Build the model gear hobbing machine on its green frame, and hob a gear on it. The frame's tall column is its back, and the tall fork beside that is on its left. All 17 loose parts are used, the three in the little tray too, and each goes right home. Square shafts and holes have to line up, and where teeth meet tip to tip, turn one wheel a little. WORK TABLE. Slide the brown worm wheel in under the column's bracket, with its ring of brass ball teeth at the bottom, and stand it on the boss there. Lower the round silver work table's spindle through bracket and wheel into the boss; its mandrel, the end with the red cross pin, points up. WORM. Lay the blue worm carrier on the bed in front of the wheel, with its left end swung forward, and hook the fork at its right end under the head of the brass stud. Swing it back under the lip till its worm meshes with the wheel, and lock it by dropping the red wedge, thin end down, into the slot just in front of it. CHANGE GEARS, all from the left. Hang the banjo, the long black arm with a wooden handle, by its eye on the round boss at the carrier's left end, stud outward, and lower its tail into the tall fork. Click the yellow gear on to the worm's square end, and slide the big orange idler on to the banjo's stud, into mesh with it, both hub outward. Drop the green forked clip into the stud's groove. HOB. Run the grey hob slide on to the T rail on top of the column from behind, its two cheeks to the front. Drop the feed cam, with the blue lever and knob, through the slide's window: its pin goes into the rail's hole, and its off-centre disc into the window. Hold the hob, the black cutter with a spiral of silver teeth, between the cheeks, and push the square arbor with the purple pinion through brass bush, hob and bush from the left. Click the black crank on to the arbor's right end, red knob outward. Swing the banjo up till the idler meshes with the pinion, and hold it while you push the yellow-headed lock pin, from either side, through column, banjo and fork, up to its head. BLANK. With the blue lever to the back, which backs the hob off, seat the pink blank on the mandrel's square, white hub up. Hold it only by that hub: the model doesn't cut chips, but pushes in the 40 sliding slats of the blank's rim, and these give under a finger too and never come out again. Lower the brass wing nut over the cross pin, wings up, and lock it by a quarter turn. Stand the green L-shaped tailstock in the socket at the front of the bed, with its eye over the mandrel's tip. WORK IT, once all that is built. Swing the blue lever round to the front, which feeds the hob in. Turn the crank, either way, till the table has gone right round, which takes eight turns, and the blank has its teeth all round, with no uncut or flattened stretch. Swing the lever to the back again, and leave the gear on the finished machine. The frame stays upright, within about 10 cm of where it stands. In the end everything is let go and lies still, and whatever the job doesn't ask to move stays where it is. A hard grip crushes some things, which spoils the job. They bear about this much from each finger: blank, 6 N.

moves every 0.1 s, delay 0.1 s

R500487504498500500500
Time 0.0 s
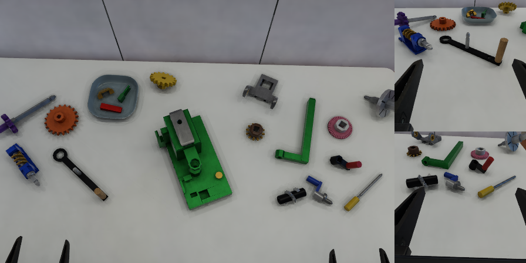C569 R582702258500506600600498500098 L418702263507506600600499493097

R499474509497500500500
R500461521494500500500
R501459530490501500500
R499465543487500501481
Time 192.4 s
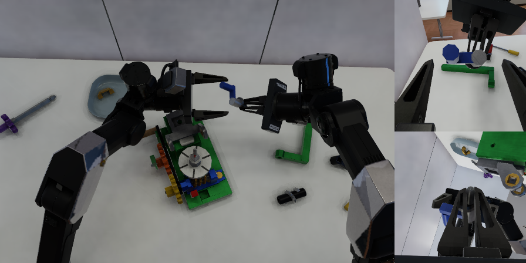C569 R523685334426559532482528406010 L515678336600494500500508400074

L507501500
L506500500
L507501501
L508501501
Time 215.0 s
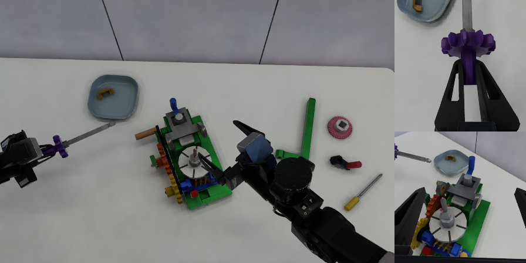C569 R508670308434523571573500568096 L417702312556565551543529415016

L531488484494505492490
L532489483493505491490
L530489485494505492490
L527491487495504494490
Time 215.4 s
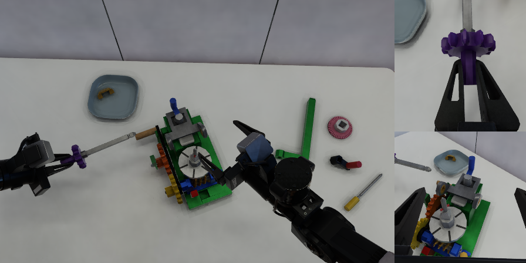C569 R508670308434523571573500568096 L429699305566564540541514410016

L523493489495503495490
L519494490496503495490
L516495492497503496490
L511495495499502497490
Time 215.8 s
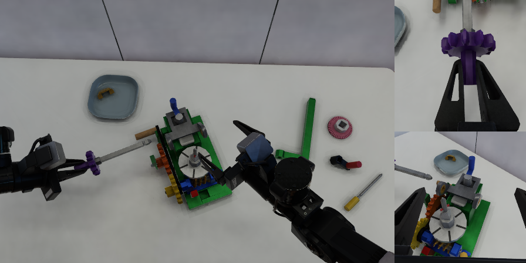C569 R508670308434523571573500568096 L437697302571562533538505408016

L510496497
L509497499500500498490
L508498500
L508498500500501499490
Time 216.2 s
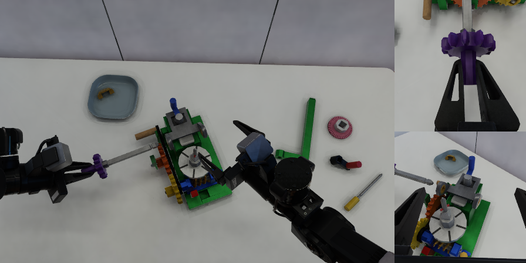C569 R508670308434523571573500568096 L441697300573561530537501407016

L508497500
L508498500
L505498501
L502496500
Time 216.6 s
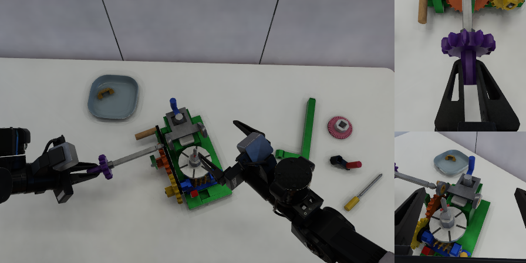C569 R508670308434523571573500568096 L444697300574561529536500407016

L500496501
L500496501
L500497501
L500497501
L500497501
L500498501
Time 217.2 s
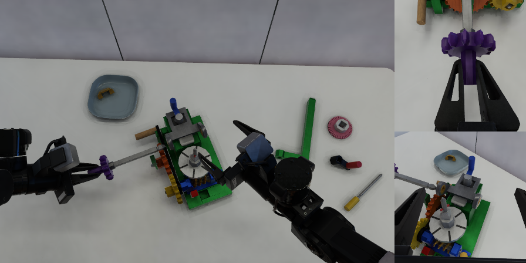C569 R508670308434523571573500568096 L444697300574561529536500407016

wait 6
L502498501499501501490
L504497503498501502490
L505498503498501502490
L506500503
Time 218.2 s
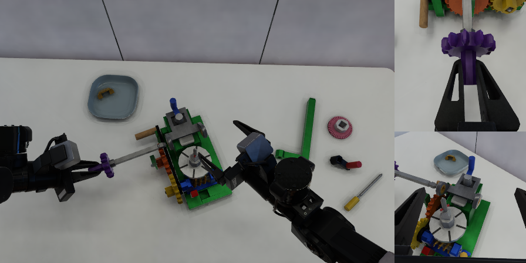C569 R508670308434523571573500568096 L445696301573562528536500407016

L506501502
L506502502
L504502501
L502502500
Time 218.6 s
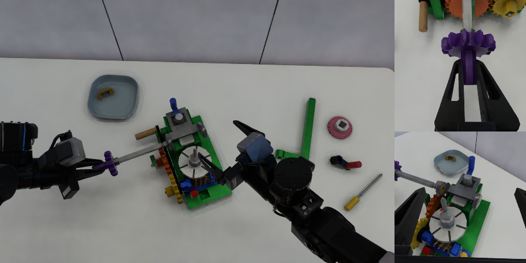C569 R508670308434523571573500568096 L447695301573562528536500407016

hold
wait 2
R503507500499497492500
R507513500498494485500
R510514500497494483500
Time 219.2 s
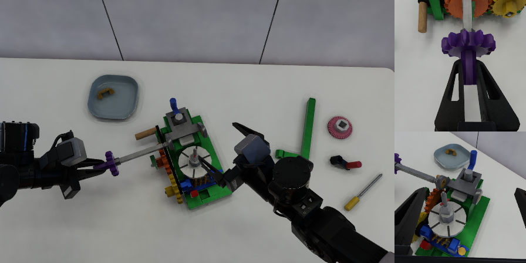C569 R509673307433529568570495571096 L447696301573562527535500406016

R514513502497495483500
R514514500496494482469
R515515499495494482469
R515515498495494483481
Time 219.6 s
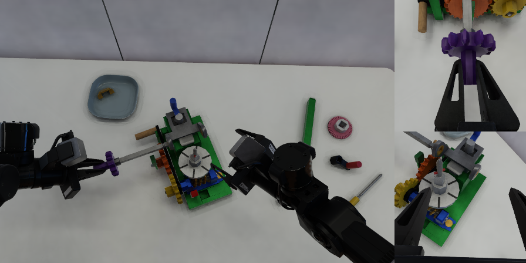C569 R513678306437549560560481578076 L447696301573563527535500406016

R515516497495493483500
R516516497494493483500
R516516497494493483500
R516516496494493483500
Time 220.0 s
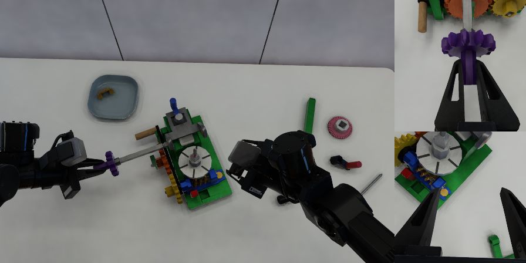C569 R519684303445567550545474585066 L447696301573563527535500406016

R515517496494493483500
R515516496494493483500
R515516496494493482500
R515516495494492483500
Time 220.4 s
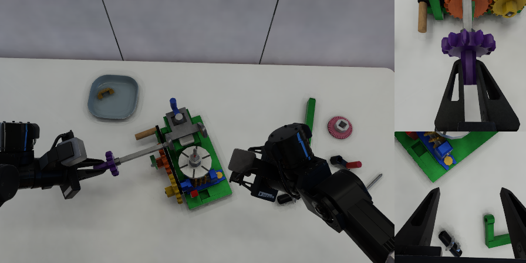C569 R525689299457582538527471592066 L447696301573563527535500406016

R515515494494491483500
R516515493493491483500
R516514493493491484500
R516514492493491484500
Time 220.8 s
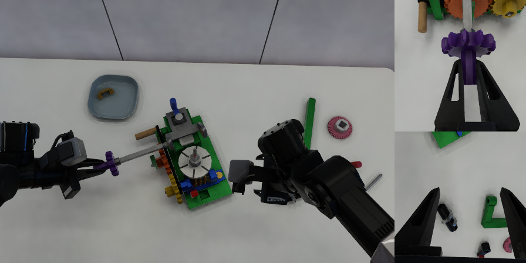C569 R532694296473593527508474596066 L447696301573563527535500406016

R516513491492491483500
R515512491492491483500
R514513492493490484500
R514514492493490483500
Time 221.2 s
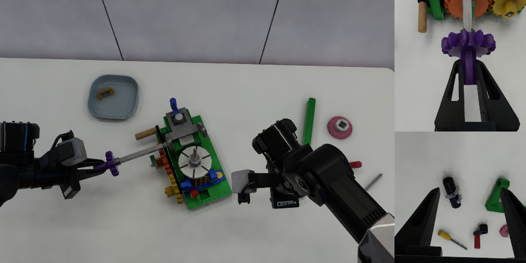C569 R539698292493598516491483598066 L447696301573563527535500406016

R514515492494491483500
R511517494494491484500
R509518495495492487500
R508517495495493489500
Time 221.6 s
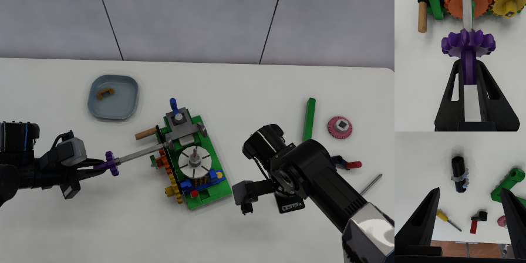C569 R545702290512599511476493597066 L447696301573563527535500406016

R505511496497496493500
R502509498498498496500
R501510499
R501510500499498498500
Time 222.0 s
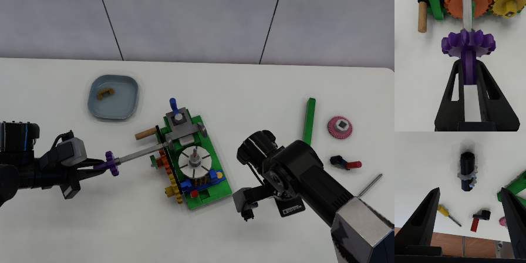C569 R547707288520598508471499596066 L447696301573563527535500406016

R502509499
R502508499
R502508499500499498500
R502506500
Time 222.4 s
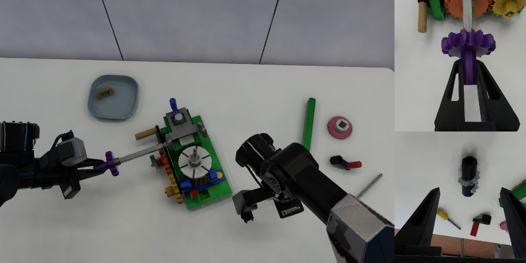C569 R548710288522597507470500595066 L447696301573563527535500406016

R501504500
hold
hold
hold
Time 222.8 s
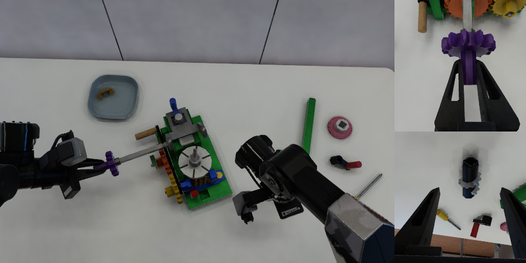C569 R548712288523597507469500595066 L447696301573563527535500406016

hold
R502509502500499499485
R504516503500500499485
R505514501500501499491
R505512501
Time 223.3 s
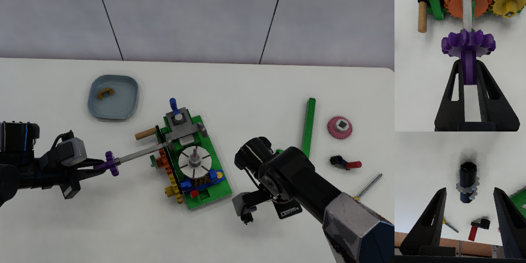C569 R548715289523597508468500595051 L447696301573563527535500406016

R505512502
R506512501
R505510501
R504507501
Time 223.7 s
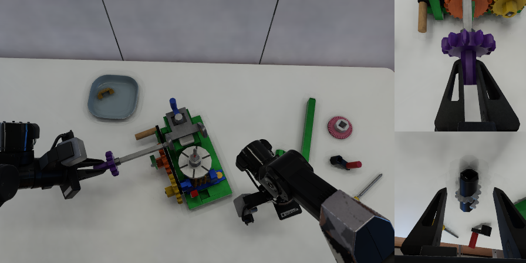C569 R549719289524597508468500595051 L447696301573563527535500406016

R504506501
R504507501
R504507501500500499500
R504506501
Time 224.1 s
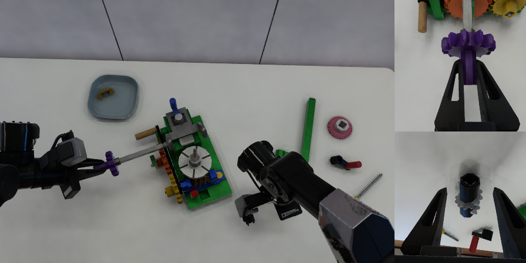C569 R550722289524597508468500595050 L447696301573563527535500406016

R502504500
R502502500
hold
hold
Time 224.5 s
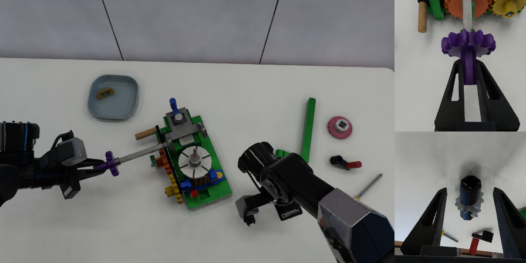C569 R551723289524597508468500595050 L447696301573563527535500406016

hold
R502503501
R502504501
R502505501500501500500
R502505501
R502504500500501500460
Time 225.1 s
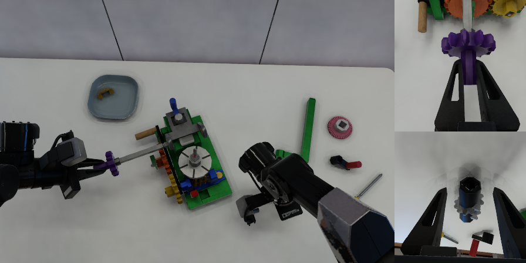C569 R551724290524597509468499595050 L447696301573563527535500406016

R501502500500501500460
R501500500500501500463
R500500500500501500480
R500500500500500500480
